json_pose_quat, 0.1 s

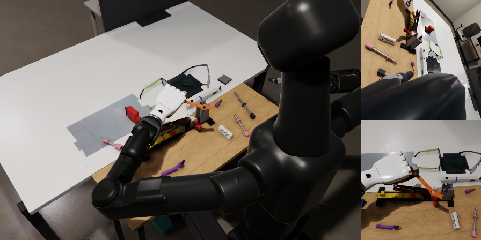R 368 -316 197, 46 75 -47, 74 -3 68, 25, tips -31 85 170, -32 134 176, -33 99 117, -52 101 114, -69 103 109. L 434 42 210, 43 -64 -63, 9 -67 74, 9, tips -7 94 171, -7 129 182, 6 98 122, 25 101 123, 44 103 122. Camera -267 552 1054, 55 -39 -74, -58 -81 0
{"right": {"position": [0.368, -0.316, 0.197], "rotation": [0.038, -0.500, -0.696, -0.513], "gripper": 0.025, "thumb": [-0.031, 0.085, 0.170], "index": [-0.032, 0.134, 0.176], "middle": [-0.033, 0.099, 0.117], "ring": [-0.052, 0.101, 0.114], "little": [-0.069, 0.103, 0.109]}, "left": {"position": [0.434, 0.042, 0.210], "rotation": [0.387, 0.894, 0.130, 0.186], "gripper": 0.009, "thumb": [-0.007, 0.094, 0.171], "index": [-0.007, 0.129, 0.182], "middle": [0.006, 0.098, 0.122], "ring": [0.025, 0.101, 0.123], "little": [0.044, 0.103, 0.122]}}

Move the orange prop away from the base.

{"right": {"position": [0.368, -0.316, 0.196], "rotation": [0.038, -0.500, -0.697, -0.513], "gripper": 0.030, "thumb": [-0.031, 0.086, 0.170], "index": [-0.032, 0.133, 0.176]}, "left": {"position": [0.427, 0.043, 0.211], "rotation": [0.387, 0.896, 0.119, 0.184], "gripper": 0.000}}
